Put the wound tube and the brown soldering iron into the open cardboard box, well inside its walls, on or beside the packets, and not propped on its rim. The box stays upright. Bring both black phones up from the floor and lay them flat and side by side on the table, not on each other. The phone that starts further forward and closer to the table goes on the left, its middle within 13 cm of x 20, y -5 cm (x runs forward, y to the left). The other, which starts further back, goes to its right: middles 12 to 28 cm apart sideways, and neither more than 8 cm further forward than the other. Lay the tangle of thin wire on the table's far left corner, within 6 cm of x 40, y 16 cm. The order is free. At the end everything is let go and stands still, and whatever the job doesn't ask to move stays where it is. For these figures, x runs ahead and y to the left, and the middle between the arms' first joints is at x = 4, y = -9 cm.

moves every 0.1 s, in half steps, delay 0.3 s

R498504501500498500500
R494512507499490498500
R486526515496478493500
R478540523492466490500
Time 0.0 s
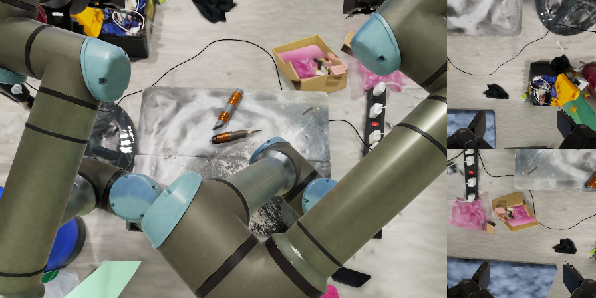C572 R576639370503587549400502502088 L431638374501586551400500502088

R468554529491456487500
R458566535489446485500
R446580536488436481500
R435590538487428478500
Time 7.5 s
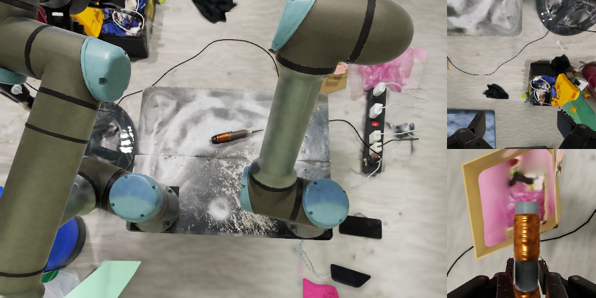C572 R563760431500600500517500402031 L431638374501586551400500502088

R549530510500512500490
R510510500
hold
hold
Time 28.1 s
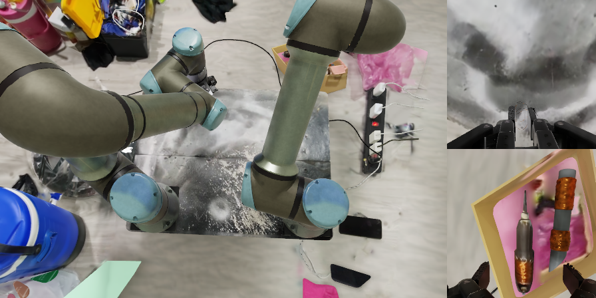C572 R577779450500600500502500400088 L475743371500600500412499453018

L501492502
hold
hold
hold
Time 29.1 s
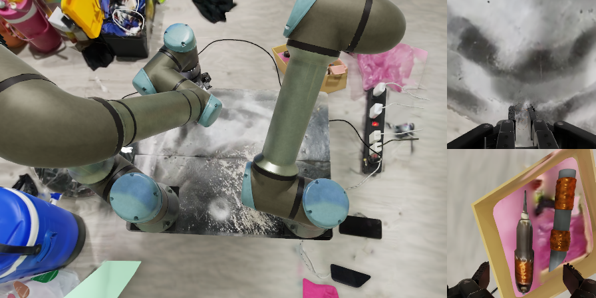C572 R577779450500600500502500400088 L468740372500600500413500451017

L447502489
L486500497
hold
hold
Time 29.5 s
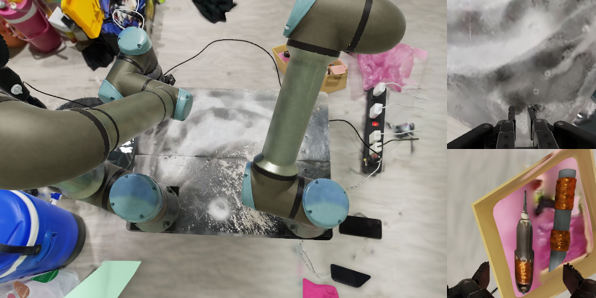C572 R577779450500600500502500400088 L443740370500600500416500446017

hold
L500508500
L500514500
L499516498
L499512498
L500510498
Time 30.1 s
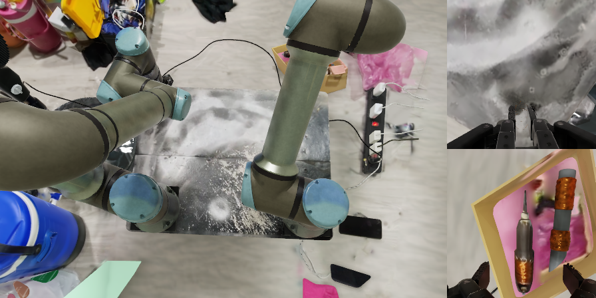C572 R577779450500600500502500400088 L442741369500600500416500446017

L500508500500500500519
L500504500500500500519
L498490500500500500540
L499480498498500500537
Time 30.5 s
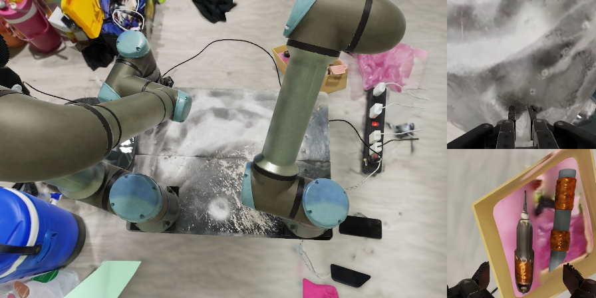C572 R577779450500600500502500400088 L442743369500600500416500446017

L500470500500500500540
L501470502500500500539
L500480502500500500527
L500490502500500500515
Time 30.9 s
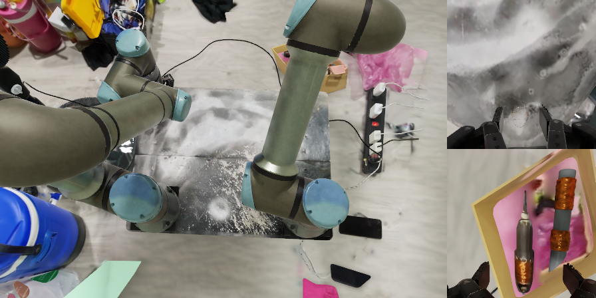C572 R577779450500600500502500400088 L442741369500600500416500446054

hold
hold
hold
hold
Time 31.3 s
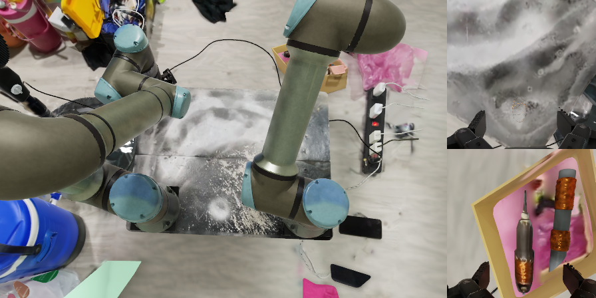C572 R577779450500600500502500400088 L442738369500600500416500446087

L503482513504504499500
L506430543513516499500
L508350576527530500500
L502270591536544503500
L490210574546550507500
L488300538530534505500
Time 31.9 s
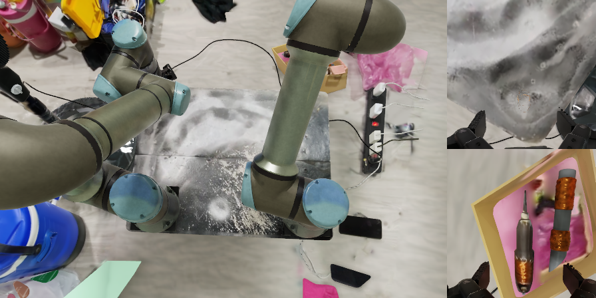C572 R577779450500600500502500400088 L442730374500600505413502451087

L476288506531532508500
L462264478534534513500
L466290479532530512500
L464328456526524513500
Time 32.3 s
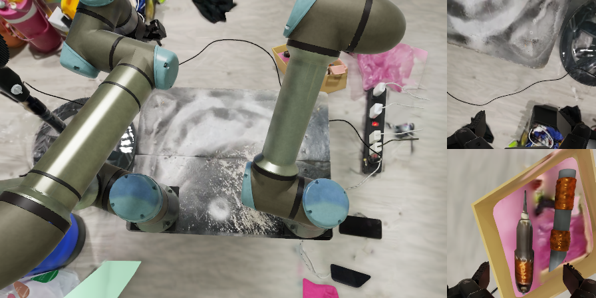C572 R577779450500600500502500400088 L441688385501596527403508477087

L464350446522522512500
L461348441522520510500
L481438470509510504500
L494486492
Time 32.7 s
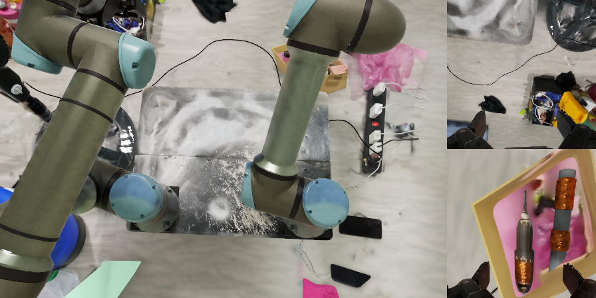C572 R577779450500600500502500400088 L435651380501590544400503496087

hold
hold
hold
R514500495498504500500
